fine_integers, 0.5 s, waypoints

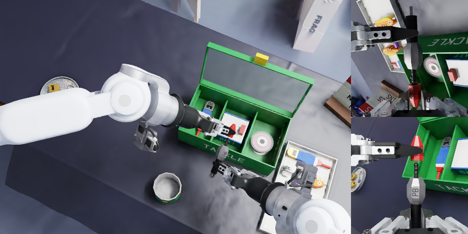R 429 -15 153, 31 71 -63, 30 -70 -64, 15. L 505 -13 190, 29 -70 -65, 34 72 -61, 17. Camera 170 -13 1026, 35 15 -92, 38 -92 0
42885,-1505,15273,-23028,-2066,-5286,1471,50522,-1346,18974,2895,25194,-10092,1687

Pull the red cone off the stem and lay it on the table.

42737,-1454,15257,-23050,-2073,-5247,0,48611,6429,14651,3050,27759,-6633,252
